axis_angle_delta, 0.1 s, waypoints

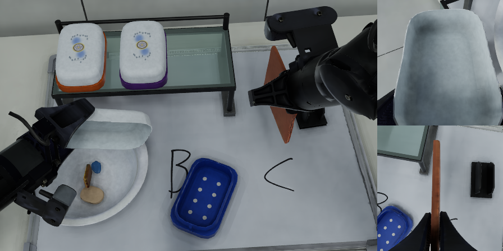R 356 -143 225, 49 8 -87, 17 -99 0, 6. L 333 153 200, 75 -61 -25, 1 39 -92, 77. Camera 2 7 729, 52 -2 -85, -5 -100 -1

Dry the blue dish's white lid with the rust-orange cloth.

right position: -5.9 5.7 3.3; rotation: 0.46 -0.72 0.51 5.5; gripper: 0.0
left position: 1.5 -4.0 0.1; rotation: -0.66 0.72 0.21 23.7; gripper: 6.7
